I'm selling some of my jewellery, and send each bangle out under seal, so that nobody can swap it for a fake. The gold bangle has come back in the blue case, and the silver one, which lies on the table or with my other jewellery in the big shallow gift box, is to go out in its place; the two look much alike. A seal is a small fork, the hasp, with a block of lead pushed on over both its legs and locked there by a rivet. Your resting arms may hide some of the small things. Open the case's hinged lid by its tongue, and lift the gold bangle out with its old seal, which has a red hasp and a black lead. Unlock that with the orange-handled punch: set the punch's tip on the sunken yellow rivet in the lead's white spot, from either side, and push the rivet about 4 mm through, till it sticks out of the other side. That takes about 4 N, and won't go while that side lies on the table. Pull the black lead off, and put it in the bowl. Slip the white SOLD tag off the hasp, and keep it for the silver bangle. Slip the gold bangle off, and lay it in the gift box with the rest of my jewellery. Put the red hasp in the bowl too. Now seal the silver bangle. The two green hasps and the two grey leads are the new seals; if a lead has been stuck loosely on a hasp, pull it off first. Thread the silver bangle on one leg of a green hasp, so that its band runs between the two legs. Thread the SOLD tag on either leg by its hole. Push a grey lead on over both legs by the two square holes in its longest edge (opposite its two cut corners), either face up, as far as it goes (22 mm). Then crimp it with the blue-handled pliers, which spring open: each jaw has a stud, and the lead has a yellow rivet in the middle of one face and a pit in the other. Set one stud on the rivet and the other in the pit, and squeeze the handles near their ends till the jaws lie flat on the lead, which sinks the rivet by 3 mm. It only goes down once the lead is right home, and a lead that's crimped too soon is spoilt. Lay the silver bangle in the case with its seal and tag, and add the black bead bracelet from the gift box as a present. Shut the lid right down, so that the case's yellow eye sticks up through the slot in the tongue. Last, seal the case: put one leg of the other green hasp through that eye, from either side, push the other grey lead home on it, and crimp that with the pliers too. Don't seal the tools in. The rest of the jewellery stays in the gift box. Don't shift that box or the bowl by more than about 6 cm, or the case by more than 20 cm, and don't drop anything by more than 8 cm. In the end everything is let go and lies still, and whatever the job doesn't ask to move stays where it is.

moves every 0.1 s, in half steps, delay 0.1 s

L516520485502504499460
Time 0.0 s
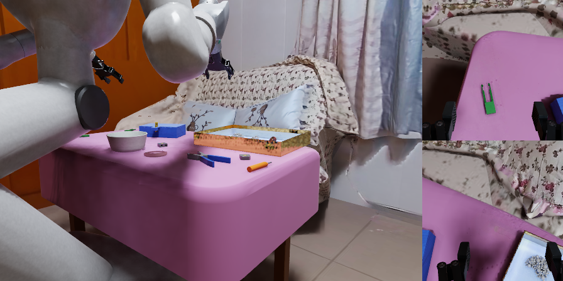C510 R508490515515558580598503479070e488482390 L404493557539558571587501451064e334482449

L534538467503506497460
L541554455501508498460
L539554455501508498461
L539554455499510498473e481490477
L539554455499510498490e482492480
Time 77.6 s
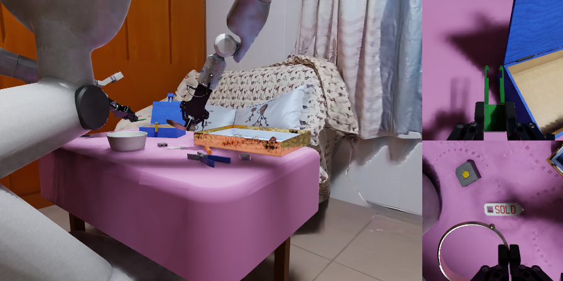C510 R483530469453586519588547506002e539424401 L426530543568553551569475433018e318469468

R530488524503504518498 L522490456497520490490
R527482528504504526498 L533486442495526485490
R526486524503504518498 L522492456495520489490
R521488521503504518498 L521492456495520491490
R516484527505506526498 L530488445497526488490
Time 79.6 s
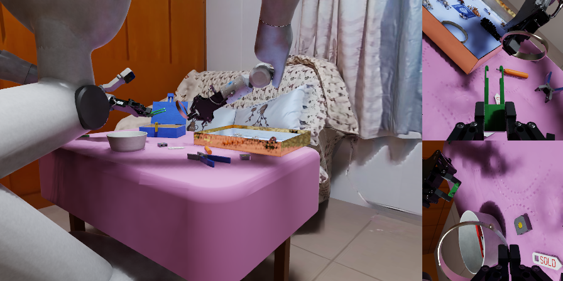C510 R482524482419548533552585505002e537433408 L451520492595520474487449415018e327473474

L529490456497520488490
L519494478498512494490
L515496481498510494490
L514494477498510494490
L516494477498510494490
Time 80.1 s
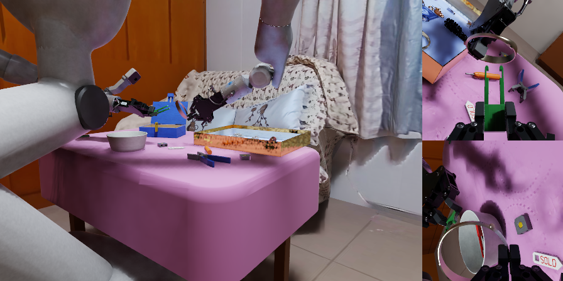C510 R481524482419548533552585505002e537433408 L456518485592512462473448419018e333475476

L513496481499510496490
L513496486499508496490
L511496486499506496490
L508498485499506496490
L508496485499506496490
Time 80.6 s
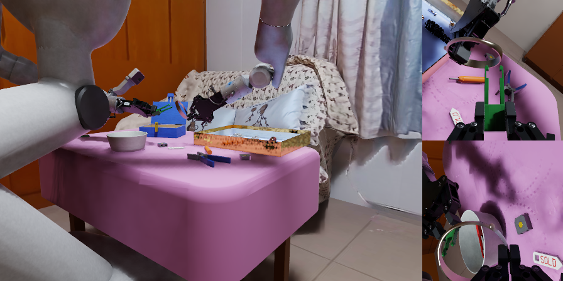C510 R481524482419548533552585505002e537433408 L458517481589509456466447422018e336476476

L509496487499506498490
L506498492
L503500497
hold
hold
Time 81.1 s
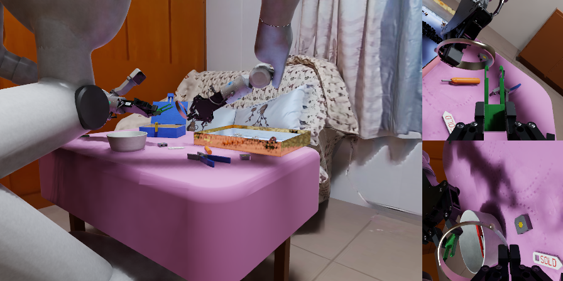C510 R481524482419548533552585505002e537433408 L459517479588508453464447423018e338476477

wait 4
R490502503
R480504504499502502498
R474508504
R474512504
R473512506
R474510505
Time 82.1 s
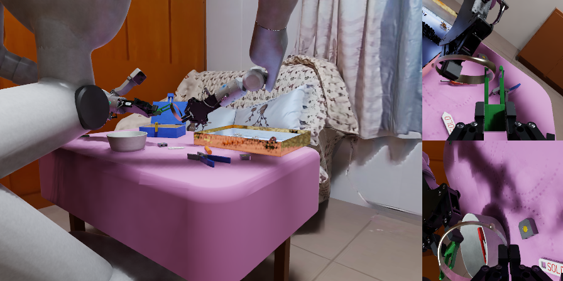C510 R476527483418547534551586504002e537435409 L459517479588508453464447423018e338476477

R478508504
R485506500490504501498
R490506495482508501498
R491504492482508503498
R495504491480510504498
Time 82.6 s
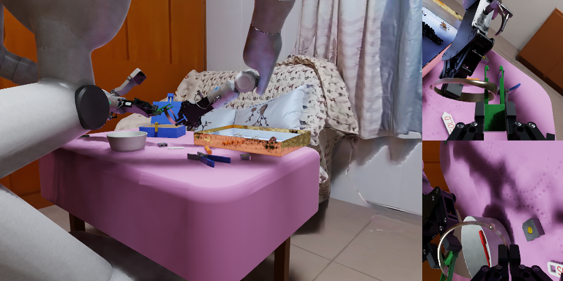C510 R471529482419550532549586491002e536436410 L459517479588508453464447423018e338476477

R499506490476512503498
R499504490478510502498
R501502496490504501498
hold
hold
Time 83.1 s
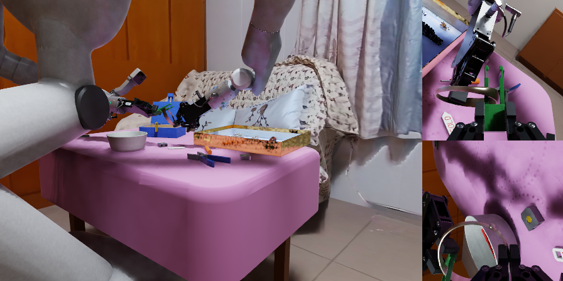C510 R471530480420552530547585478002e537435409 L459517479588508453464447423018e338476477

hold
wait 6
R500500500500500500514
R500500500500500500510
R500500500500500500507
hold
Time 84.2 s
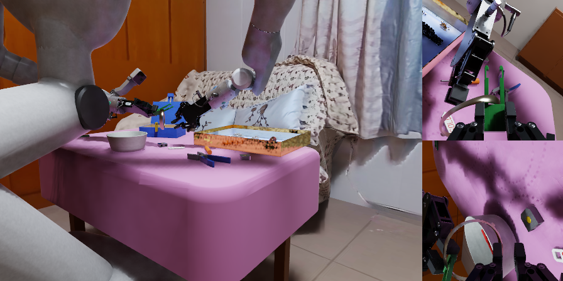C510 R471530480420552530547585478012e537435409 L459517479588508453464447423018e338476477

hold
hold
hold
hold
R519488492
R537474485
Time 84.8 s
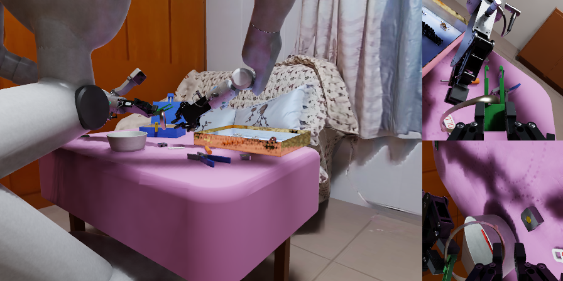C510 R474528479420552530547585478012e537434408 L459517479588508453464447423018e338476477

R547470484
R545470485
R528484490506486492500
R511498495513474486500
R498504501514470485514 L490498515500496500490
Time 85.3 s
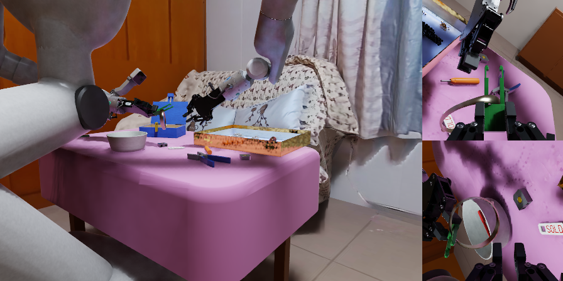C510 R481524476420555524554583487012e538430405 L459517479588508453464447423018e337476477

R496506501513468486514 L480498531500490500490
R494508502513468486510 L472500540502488499490
R496508501514468485500 L471502536500488500490
R496508499514468485500 L473502535500488500490
R496508501514468485500e497506518 L473502535500490500490
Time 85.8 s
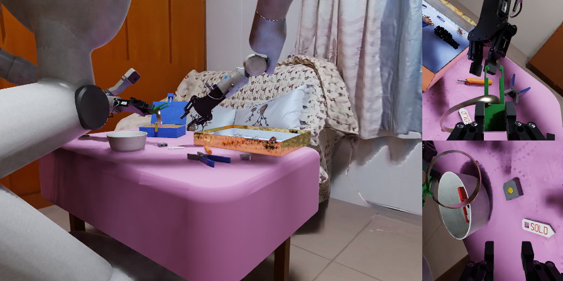C510 R481527475425566507566573518025e538430412 L453516488592507462471448419018e333475476

R494508502514468485500e497506518 L473500535500490500490
R490508501513470486500 L471502538500488500490
R489506499513468486500 L471502538499488502490
R491506498514466485500 L471502536499488502490
R492506500514466485500 L481500520500494500490
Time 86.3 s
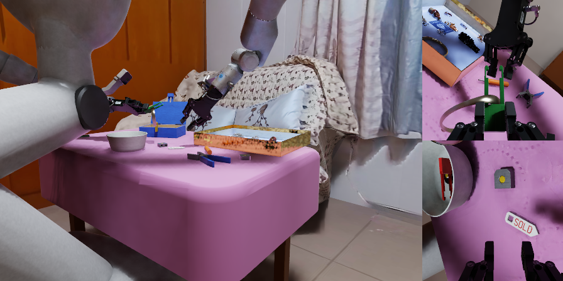C510 R481529475434575496567561543025e537430417 L447516497595507471479448417018e329473475

R489506499513468488500 L493502506
R489506499513468488500
R491508498514466485500
R491506498514466485500
R491508498513466486500
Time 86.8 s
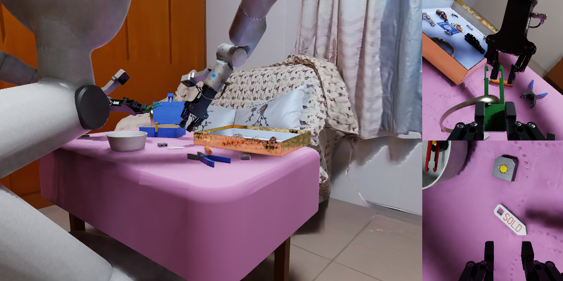C510 R480532474448585488557545568025e536428423 L446516498596507471479448417018e328473475

R493508498513466486500
R491506498514466485500e496500514
R491508498514468485500e495502512
R488508495513468488500
R490508495513466486500
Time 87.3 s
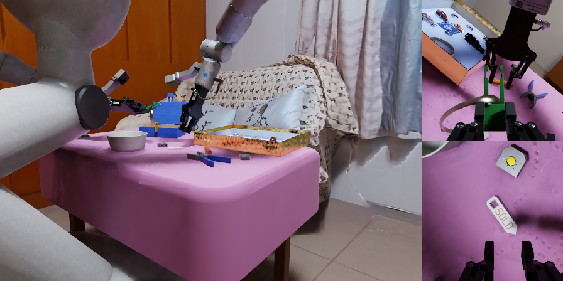C510 R480534474465593486539528588025e535427427 L446516498596507471479448417018e328473475

R491508498513466486500
R491508498513468486500
R493508496513468486500
R493508496513466486500
R493508496513466486500
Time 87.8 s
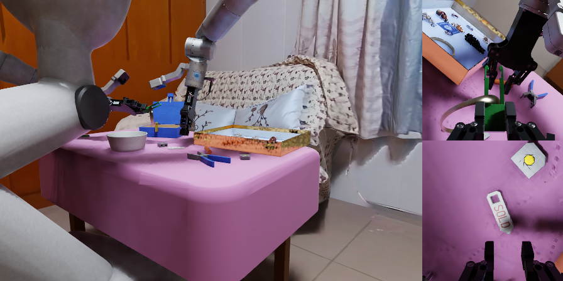C510 R479536474483598490514513598025e533425433 L446516498596507471479448417018e328473475

R493508496513466486500
R493508496512466484500
R493508496512468484500
R493510496513468486500e491502517
R494506495508480493500e496504507
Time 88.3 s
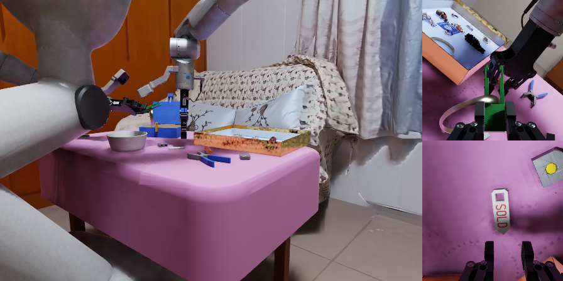C510 R479538475500600500485500599025e531424438 L446516498596507471479448417018e328473475

R492504488
R496502495
R497500497
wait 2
R488512495
R481522493
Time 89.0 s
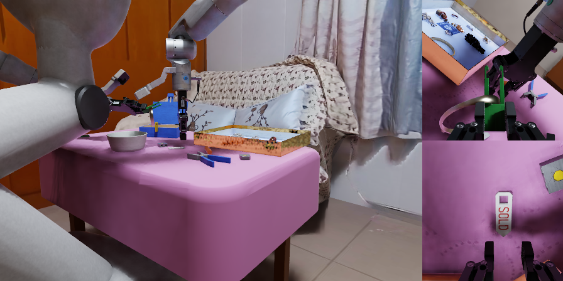C510 R478539474500600501483499598025e530425439 L446516498596507471479448417018e328473475

R480526489
R483520492
R490512495
R495512497
R498514499
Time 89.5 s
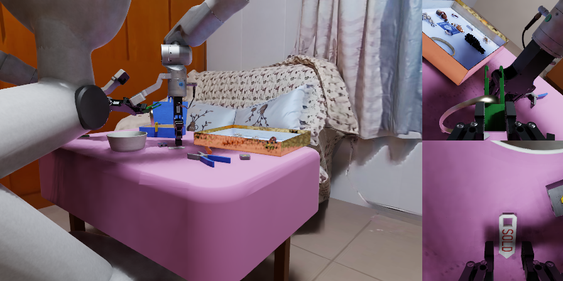C510 R475544473500600501483499598025e528428441 L446516498596507471479448417018e328473475

R496516499
R496516499
R495514497498500501494
R497512497498500501494
R498506499500500500476
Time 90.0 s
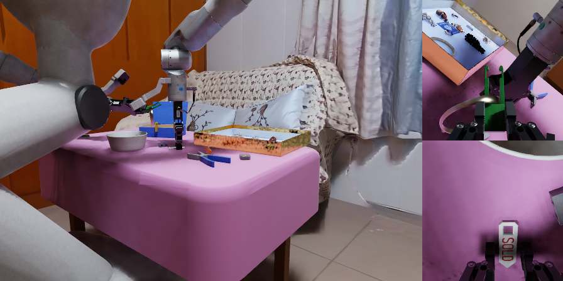C510 R475547473500600500483500599021e527430442 L446516498596507471479448417018e328473475

R498504499500500500479
R498502499500500500485
R498502499500500500485
R498502499498500501485
hold
Re502508493
Re502508493
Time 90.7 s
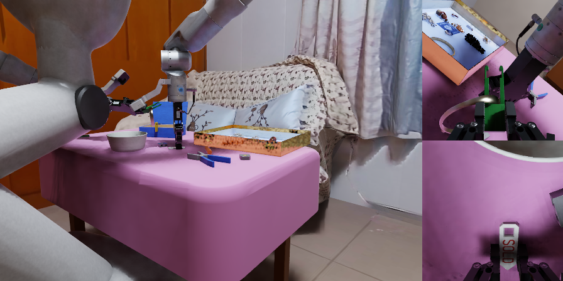C510 R475547473501600500483500598015e527430442 L446516498596507471479448417018e328473475

R497502497
hold
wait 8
R501472498501500502490 L509504487501504502490
R501444498501500504490 L518506476501510502490
R514446511503504518490 L523506470500512500490
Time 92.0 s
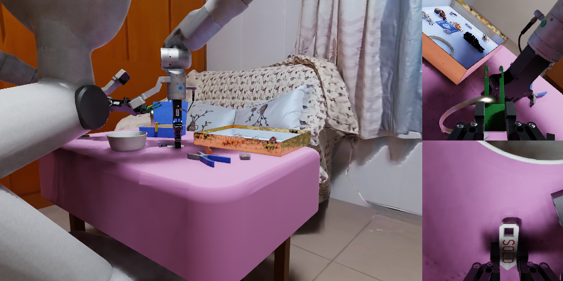C510 R474542472499600499483501598015e530429437 L448517495595508468477448418018e330473476

R522462517505506532490 L523508472500512500490
R532472516504510536490 L523510472499512502490
R530474516504512534490 L525508472499512502490
R529476514504512534490 L523506472501512502490
R525478514504510536490 L523506472501512502490
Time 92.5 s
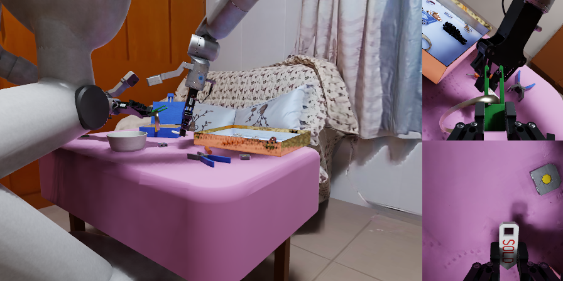C510 R479534474463593503491494599015e537424421 L454519488590509458468447421018e337475478

R524480512504510534490 L523508472501512502490
R521480508502510535490 L524508470500512500490
R519482507502510535490 L523508470498512501490
R517484508502510535490 L523508472499512502490
R510482505502510535490 L514504483501508502490
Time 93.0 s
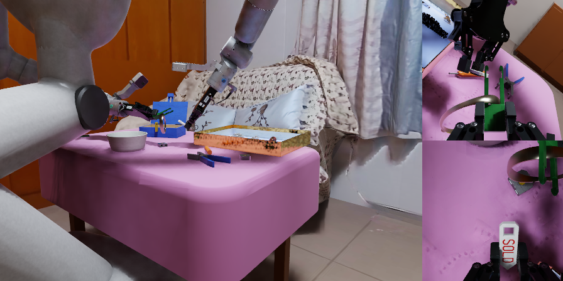C510 R481529476437577508500490600015e539425414 L460521481586510449462446425018e342476479

R508482506501510533490e499524488 L505500494
R504482507502510535490
R498482507502512535490
R492484507501510533490
R490484509503508530490 Le500492513
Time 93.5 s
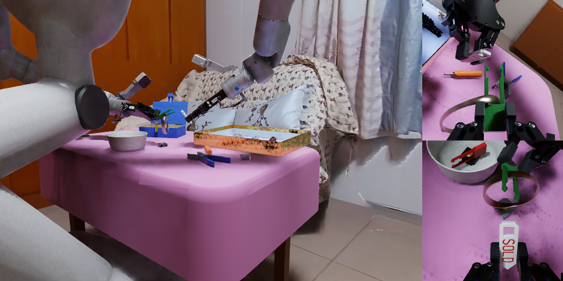C510 R481523478416552516513491599015e538430413 L460521481585510448461446425018e344476480

R492490507502504520490 Le498492513
R490498503500502508490 L497504503
R487500506501500504490
R485500506501500504490
R484500509502500506490
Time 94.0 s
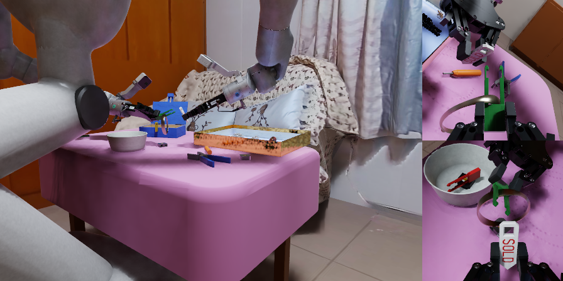C510 R479523478412544518516492598015e536434415 L460521480585510448460446426018e344476482

R486500508
R491500505
R497498503
R497498503
R497498505
R497496503
hold
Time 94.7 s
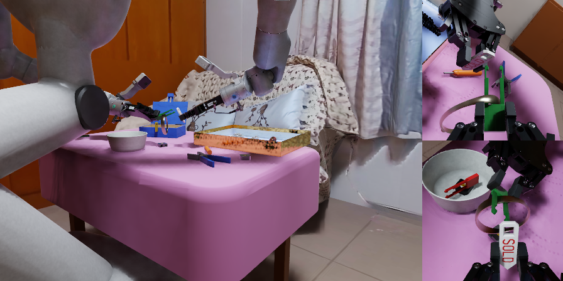C510 R477523479411542518516492598015e536435416 L460521480585510448460446426018e344476482

hold
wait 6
R498504499
R495506497
R495506497
R495504497
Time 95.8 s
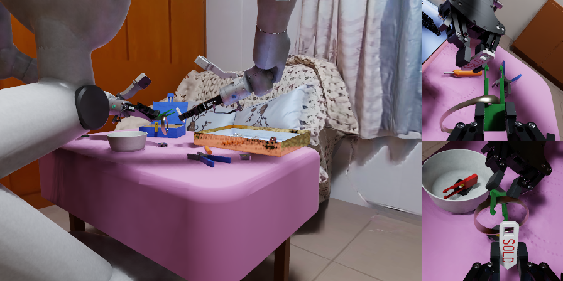C510 R476523479411542519517492598015e536435416 L460521480585510448460446426018e344476482

R496502499
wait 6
R493504498
R487508498
R479508498
R479508498
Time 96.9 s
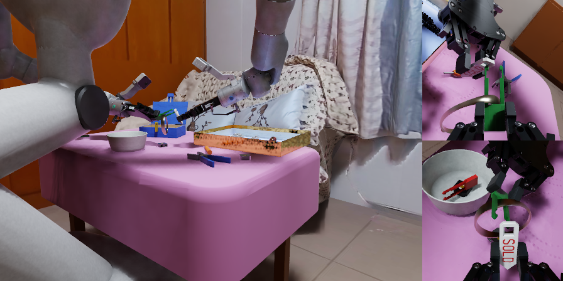C510 R474525479411542519517491598015e536436416 L460521480585510448461446426018e344476482

R483504499
R485504498
R485506500
R484506501
R485506500
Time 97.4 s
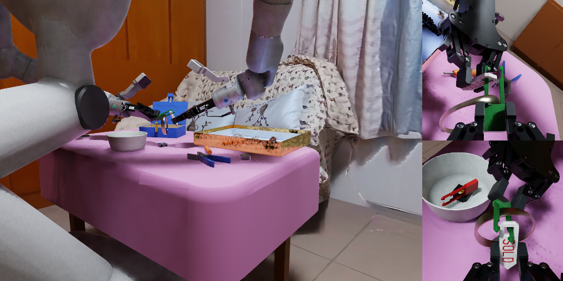C510 R470526480411542519517491598015e535437417 L460521480585510448461446426018e344476482

R487504500
R493502498
hold
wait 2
R498500499500502500514
R499500498500502500510
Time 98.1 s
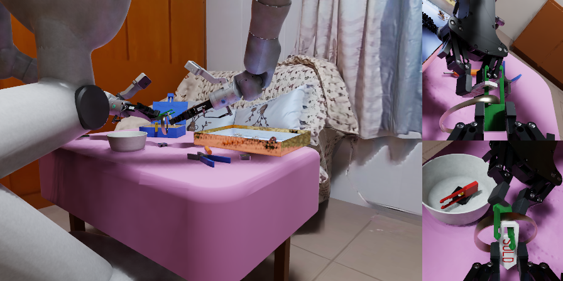C510 R469526480411542519517491598016e535437418 L460521480585510448461446426018e344476482

R501500498500500500508
hold
hold
hold
R522492496
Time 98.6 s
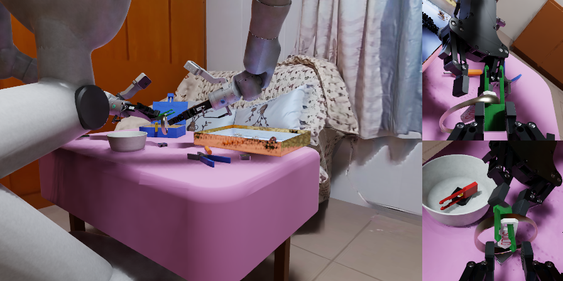C510 R469526480411542519517492598024e535436416 L460521480585510448461446426018e344476482

R541482492
R555482490500508500500
R556484486500512500500
R550498473496524499516
R544508466495534497516
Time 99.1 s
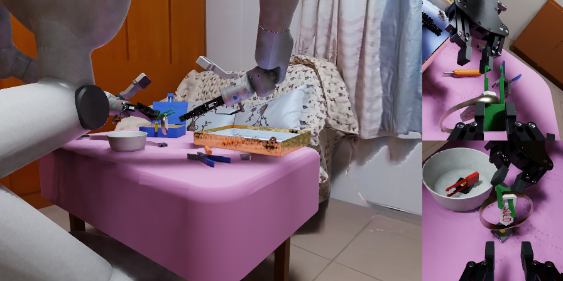C510 R480523477413542527526492596030e537433410 L460521480585510448461446426018e344476482

R541518455493536498511
R541516457492536500500
R539516457492536500500
R541516457493538498500
R541518455493538498500
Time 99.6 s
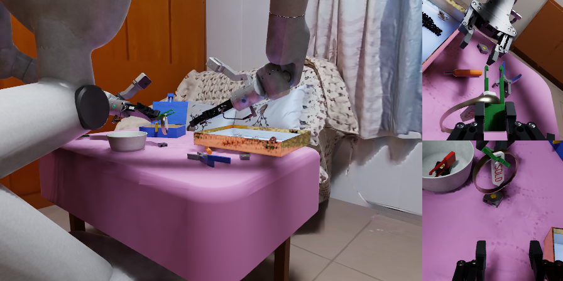C510 R491527467427545552556496582040e538428395 L460521480585510448461446426018e344476482

R541518455494536500500
R536516454494536500500
R539516455492536500500
R539516455492536500500
R539516457493538498500
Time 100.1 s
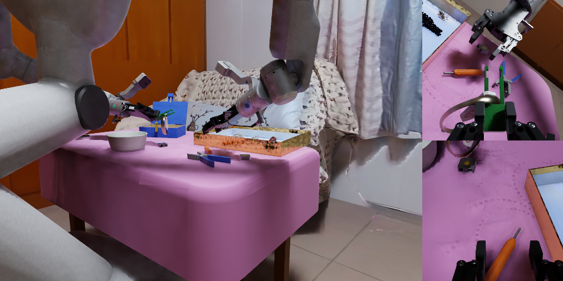C510 R502532457449549570581499559040e537424386 L460521480585510448461446426018e344476482

R536514454494536500500
R537514456494536500500
R539516455494536500500
R537516456494536500500
R521512471496520499500
